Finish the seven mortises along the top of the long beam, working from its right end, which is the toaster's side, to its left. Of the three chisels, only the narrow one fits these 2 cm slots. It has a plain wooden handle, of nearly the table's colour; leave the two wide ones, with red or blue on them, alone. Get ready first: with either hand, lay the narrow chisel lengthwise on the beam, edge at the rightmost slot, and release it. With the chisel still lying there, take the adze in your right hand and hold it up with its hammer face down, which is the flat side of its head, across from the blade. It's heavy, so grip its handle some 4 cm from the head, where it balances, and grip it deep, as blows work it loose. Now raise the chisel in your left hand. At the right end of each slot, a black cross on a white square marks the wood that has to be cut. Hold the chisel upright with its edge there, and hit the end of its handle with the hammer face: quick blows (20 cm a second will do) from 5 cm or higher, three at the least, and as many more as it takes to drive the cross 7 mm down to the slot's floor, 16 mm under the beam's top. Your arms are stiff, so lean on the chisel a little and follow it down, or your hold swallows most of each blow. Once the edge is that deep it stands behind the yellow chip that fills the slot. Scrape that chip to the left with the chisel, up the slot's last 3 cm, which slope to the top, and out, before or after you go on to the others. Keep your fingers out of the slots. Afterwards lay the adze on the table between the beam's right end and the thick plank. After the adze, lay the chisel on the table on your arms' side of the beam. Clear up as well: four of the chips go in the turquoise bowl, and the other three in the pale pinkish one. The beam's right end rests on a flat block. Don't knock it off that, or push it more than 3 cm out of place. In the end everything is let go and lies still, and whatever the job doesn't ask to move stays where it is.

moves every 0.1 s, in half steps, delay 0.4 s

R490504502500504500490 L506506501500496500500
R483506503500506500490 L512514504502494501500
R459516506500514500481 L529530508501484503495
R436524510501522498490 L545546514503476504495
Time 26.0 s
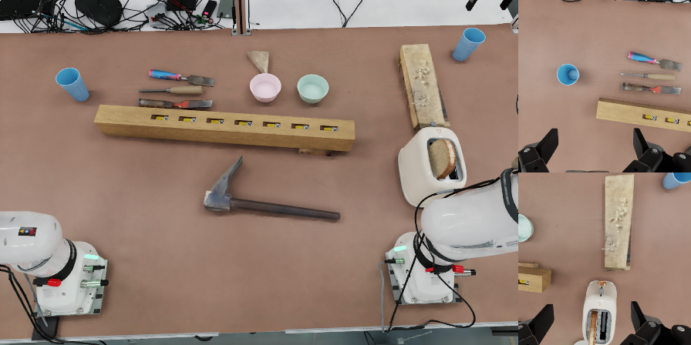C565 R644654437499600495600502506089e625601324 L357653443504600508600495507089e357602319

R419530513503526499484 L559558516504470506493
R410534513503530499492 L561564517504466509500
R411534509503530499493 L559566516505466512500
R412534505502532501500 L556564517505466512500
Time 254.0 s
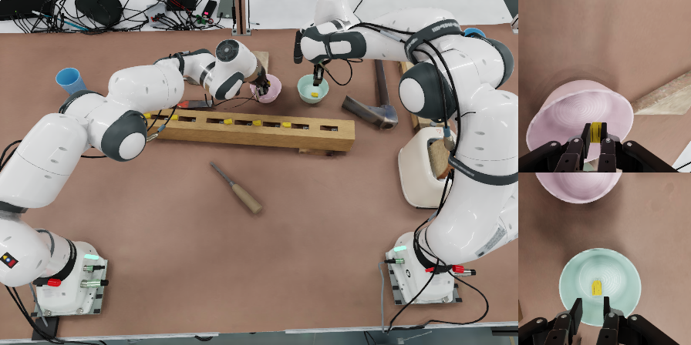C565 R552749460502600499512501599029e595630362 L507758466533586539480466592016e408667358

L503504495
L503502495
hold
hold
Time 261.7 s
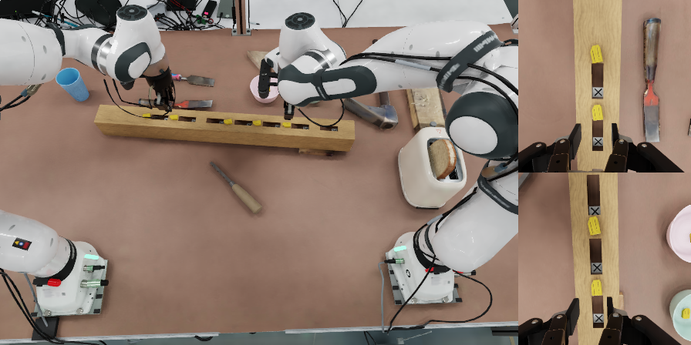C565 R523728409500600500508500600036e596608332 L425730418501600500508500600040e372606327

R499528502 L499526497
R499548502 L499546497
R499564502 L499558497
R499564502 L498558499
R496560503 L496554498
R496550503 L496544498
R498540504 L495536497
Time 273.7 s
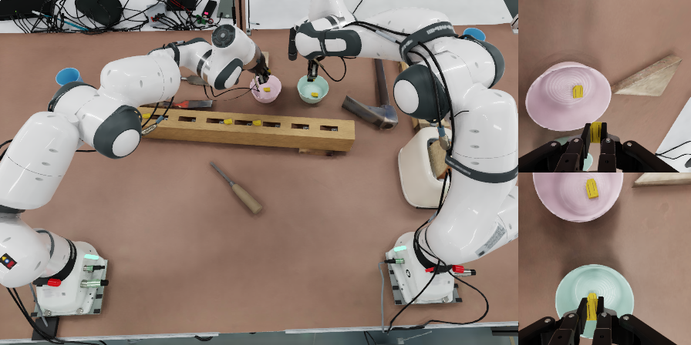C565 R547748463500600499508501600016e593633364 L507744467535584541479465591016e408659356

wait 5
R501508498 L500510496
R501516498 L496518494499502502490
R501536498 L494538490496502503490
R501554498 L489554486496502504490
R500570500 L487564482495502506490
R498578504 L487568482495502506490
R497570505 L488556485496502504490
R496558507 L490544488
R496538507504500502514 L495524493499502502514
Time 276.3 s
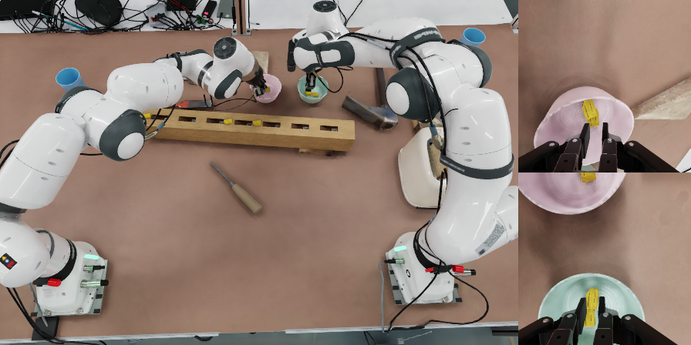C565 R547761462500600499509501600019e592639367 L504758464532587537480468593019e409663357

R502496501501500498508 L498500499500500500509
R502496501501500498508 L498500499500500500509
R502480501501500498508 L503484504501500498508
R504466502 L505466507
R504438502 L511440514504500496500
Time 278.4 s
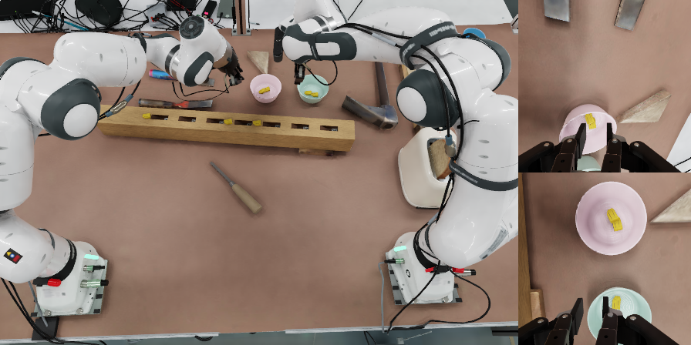C565 R533738452499600502507498600027e590626355 L481738457530589534486469594028e394633352

R472480441497504496500 L405482443486502511500
R471488443 L403486444486502511500
R471492443 L406488446486504511500
R472492445499504497505 L408488447486504511500
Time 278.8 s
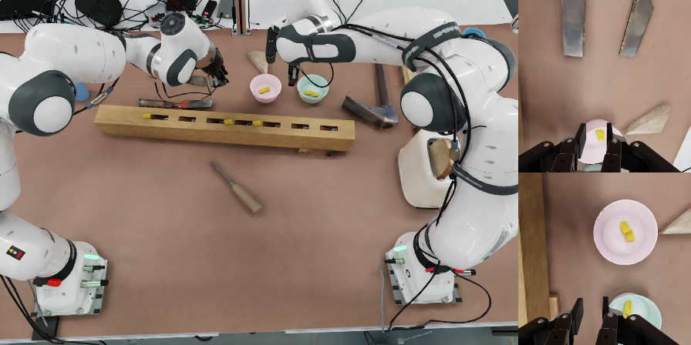C565 R527732446499600501507499600027e589623352 L468735451527591531490471595028e387624347

R473492448499504497505 L411488446484504510500
R473492448499504497506 L411488446484504510505
R473492448 L413488447485504508505
R472492450 L413486447487502509507
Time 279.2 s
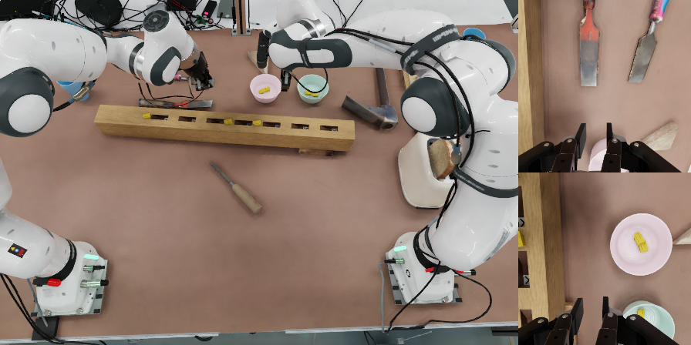C565 R520731438499600500507500600027e588621349 L454734445522594525494475597028e382617342

R472492450 L413486447487502509500
R472492450 L415486446487502509500
R472492450 L414484448487504509500
R471490452 L413484449487504509500
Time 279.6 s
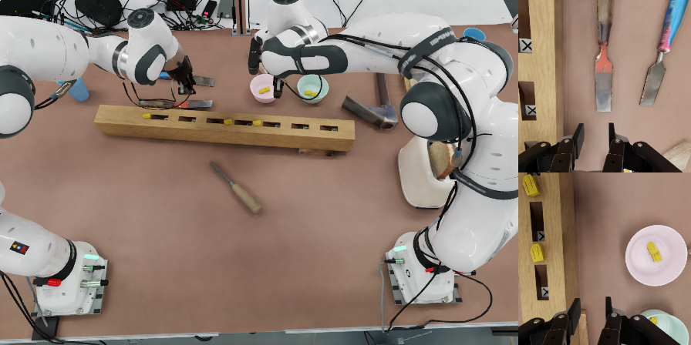C565 R514731432499600499508501600033e586621346 L440734439516597519499481598033e377613338

R473490452 L411484450487504509500
R473490452504502497505 L410484452487502509500
R477492457504502497505 L414484457487502509500
R487492469504502496505 L437484466490500506500
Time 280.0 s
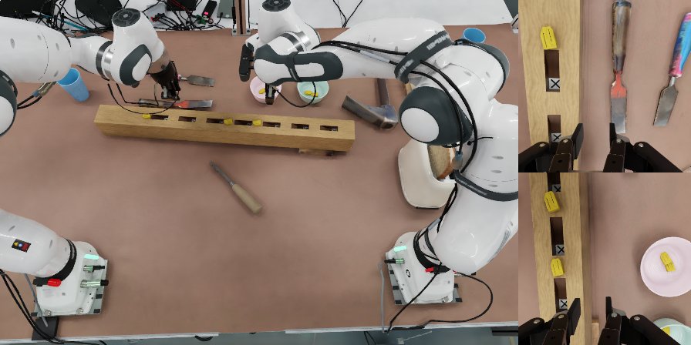C565 R507731425499600499508501600034e585620344 L428734432511599513503487599035e373609333

R491492473504502496500 L447484471493500505505
R493494478504502496500 L455486475493500505505
R497494480504502496500 L455486477493500505505
R497494483504502496500 L458486481495500506500
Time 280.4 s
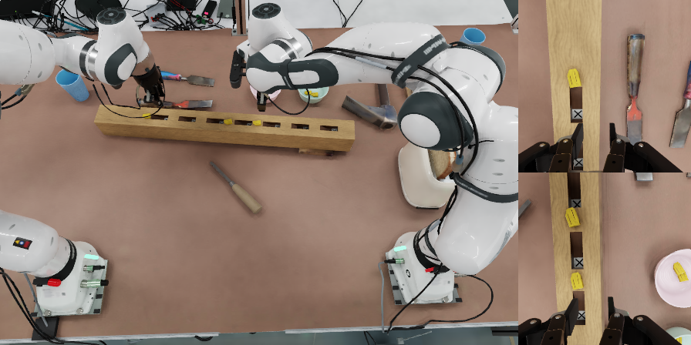C565 R501731418498600498508502600039e583620342 L415734426506600506506493600035e370606329

R500494487504502496500 L463484486496500504500
R502494487504502496500 L466484487
R503494490504502496500 L469484491497500505500
R503492490504502496500 L469484491
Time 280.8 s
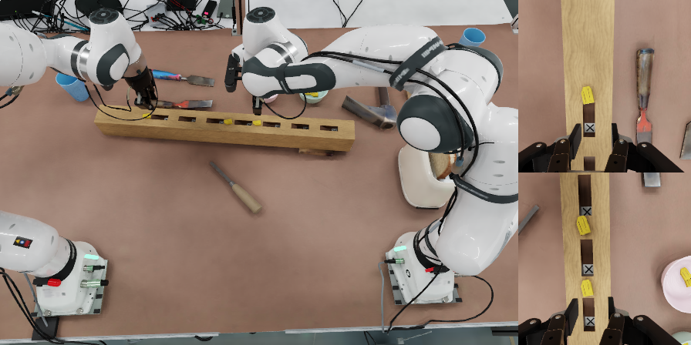C565 R498730415498600498508502600039e582620341 L409734422503600503507497600040e368605326

R503492490504502496500 L471486492
R505492491504502496500 L471486492497500505500
R505492494504502496500 L474486494
R508492497504502496500 L479484496
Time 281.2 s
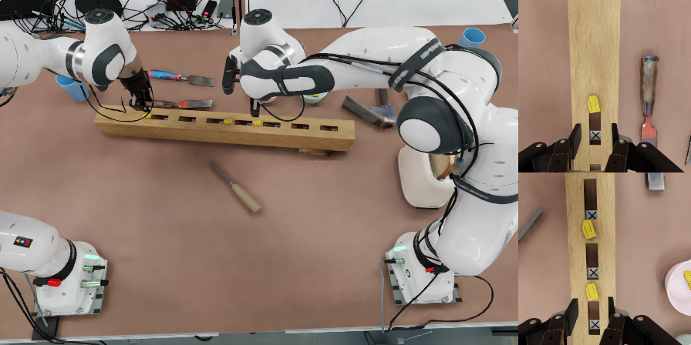C565 R497730413498600498507502600039e582620341 L405734420502600501508499600040e368604325

R510492498504502496500 L482484500
R512492499504502496500 L484484501
R512492499504502496500 L484484501
R512494499504502496500 L486484502
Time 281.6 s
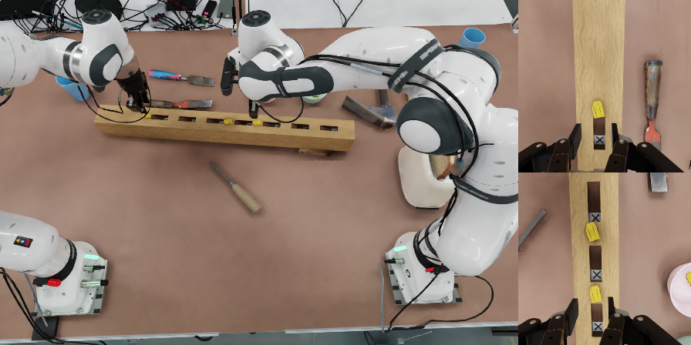C565 R496730412498600498507502600039e581620340 L403734419502600500508500600040e367604324

R510496498 L487486503
R509498500 L492490503
R506500501 L499494502
R505500503
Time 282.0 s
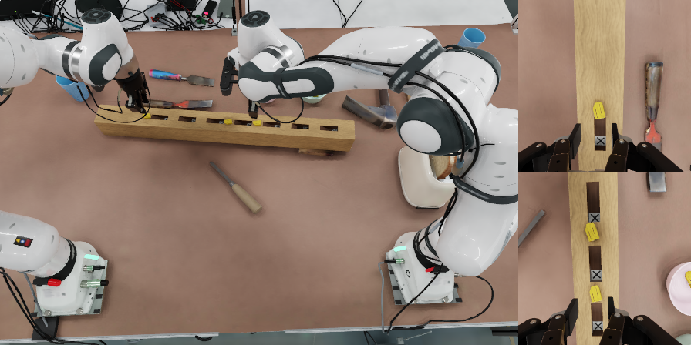C565 R496730412499600499508501600039e581619340 L403734419501600500508500600040e367604324

R503502504 L504502502
L504504502
L504504502
L504504502
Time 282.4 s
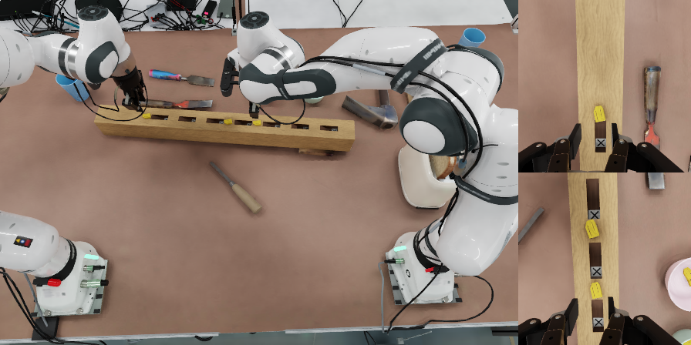C565 R497729412500600500509500600039e582619340 L401732419500600500508500600040e366603323

L504504502
L502504501
L501504503
L501504503
L501504503
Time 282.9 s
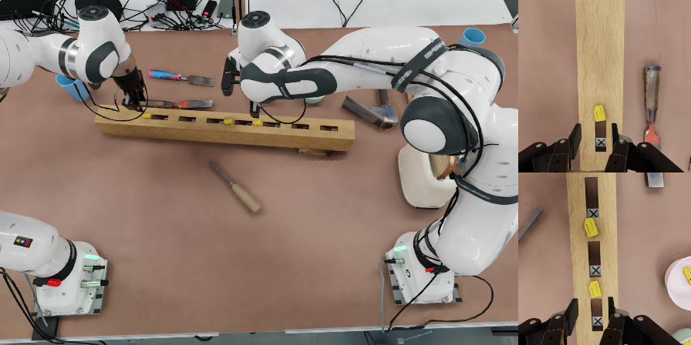C565 R497729412500600500509500600039e582619340 L401732419500600500508500600040e367603323

L501504503
L501504503
L501502503
hold
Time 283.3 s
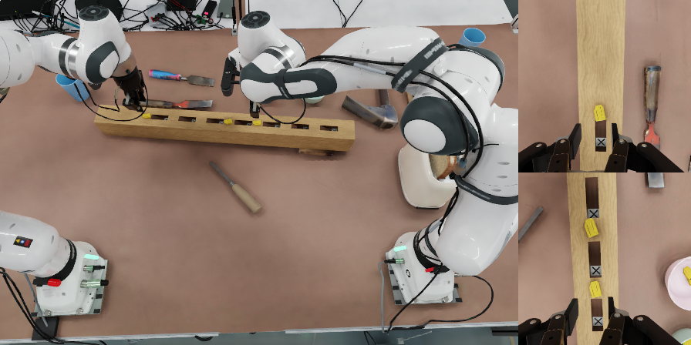C565 R497729412500600500509500600039e582619340 L401732419500600500508500600040e367603323

L503500504
L503500504
L503500504
R500518500500492500500 L500516504501494498500
R500536500500484500500 L498534504501486498500
R500552500500476500500 L496550503501480498500
R499560502499474502500 L497556501500480500500
R497556501501476503500 L497554496500482500500
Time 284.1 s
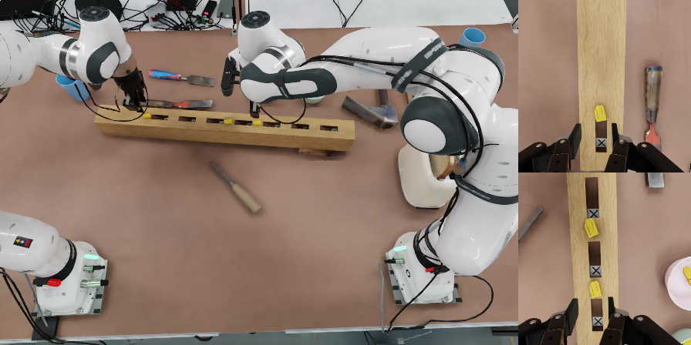C565 R497729412500600500509500600039e582619340 L401732419500600500507500600040e367604323

R497548501501480503500 L498544495502484501500
R499534502501484503500 L498530495503488499500
R497524501501488503500 L496520494503492499500
R498520504501490503500 L495516493
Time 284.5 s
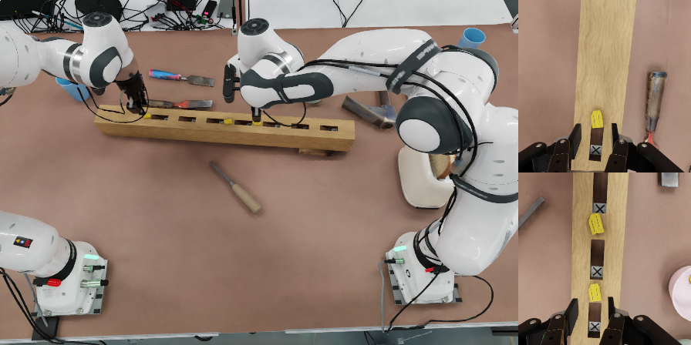C565 R498736412501600500499500600039e581620341 L401738420500600499498501600040e367605327

R498520504501492503500 L495516493
R499520502501492503500 L496516491
R497520501501494503500 L496518491
R497520501 L497518492
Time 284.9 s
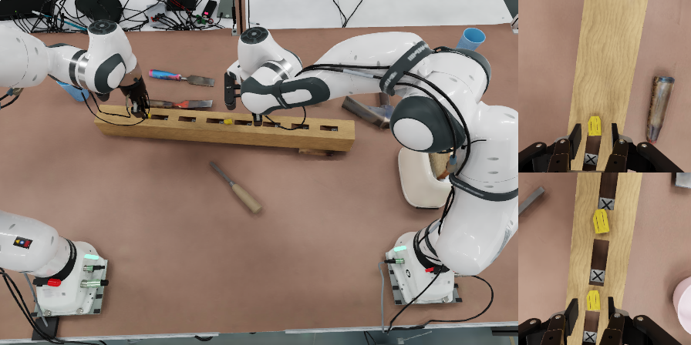C565 R498741412501600500493501600039e580622343 L401744420500600499492501600040e368607330

R497516501 L497514492
R496510503 L497508492
R496506503 L497504492
R496504503 L496500494
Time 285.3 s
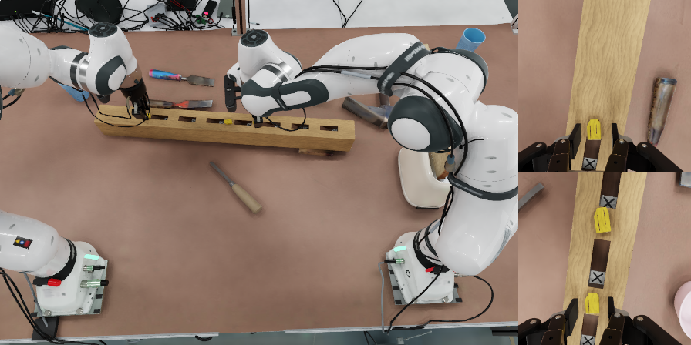C565 R498743412502600500491500600039e579623343 L401746420500600499492501600040e369607331

R496504503 L495500493
R496504503 L495500493
R499504502 L496500491
R502504501 L497498492
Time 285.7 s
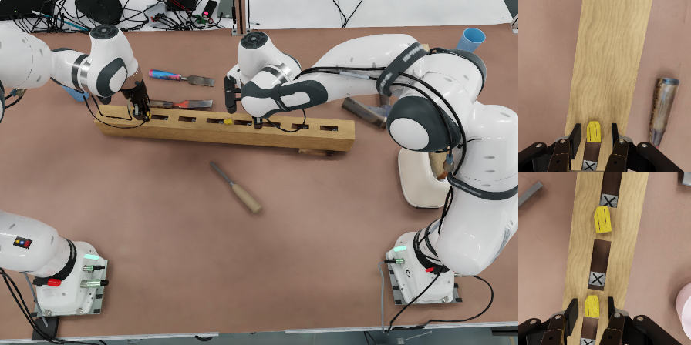C565 R498745411502600500490501600039e579624344 L401747420500600499492501600040e369608332

L497496492
L497496492
L497496492
L498496495
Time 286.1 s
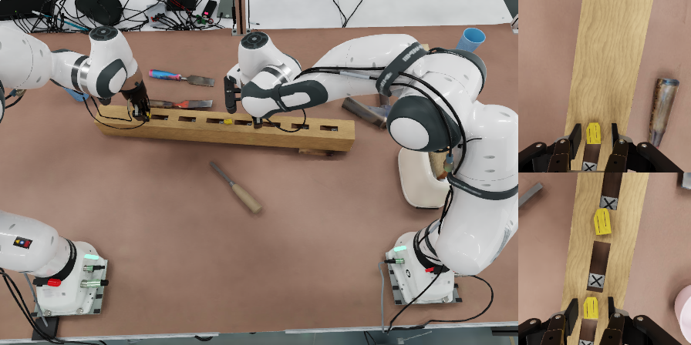C565 R497745412501600500489500599039e579624344 L401747420500600500492500600040e369608332

L499496497
hold
L502496501
hold
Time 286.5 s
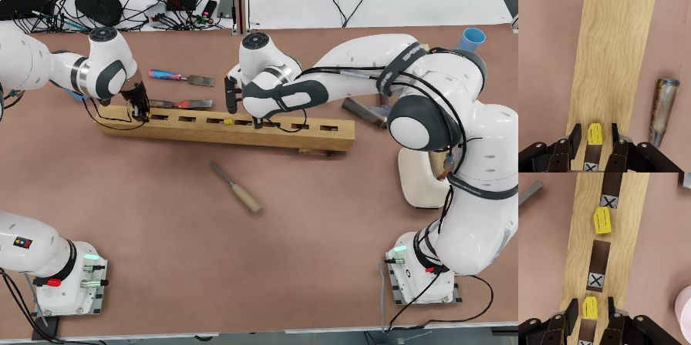C565 R497745412500600500489500599039e579624344 L401747419500600500492500600040e369607332

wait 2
R500498500500500500461 L500500500500498500460
R500498500500500500461 L500500500500498500460
R500498500500500500462 L500500500500498500462
R502502496498500499480 L500500500500500500478
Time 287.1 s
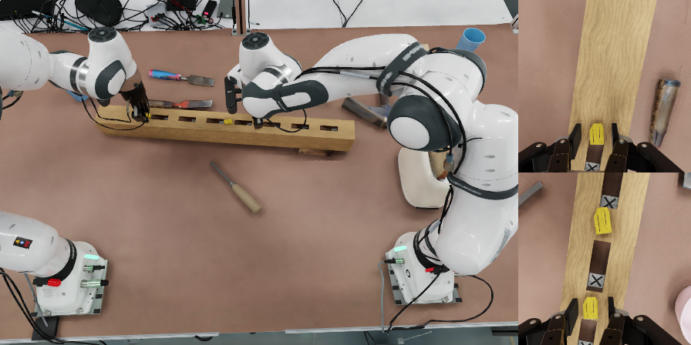C565 R497745412500600500489500599039e579624344 L400747419500600500491500600040e369607331

R500502496498500499484 L500500500500500500484
R500502496498500499484 L500500500500500500484
R500502496498500499484 L500500500500500500484
R500502496
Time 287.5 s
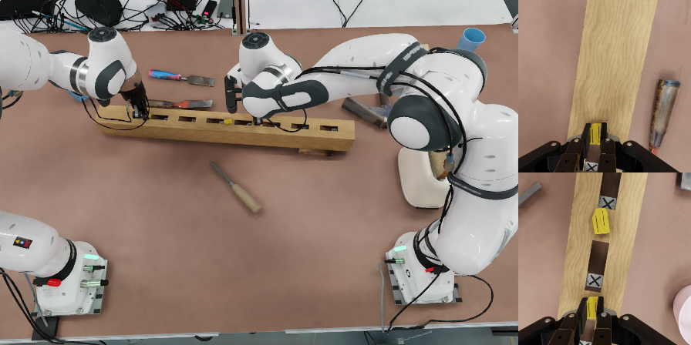C565 R497745412500600501489499599016e579624344 L400747419500600500491500600016e369607331

R502502496
R502500496
R502500496
R502500496
R502500496
R502500496
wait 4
R502488501 L505488503
R504476504 L511474505
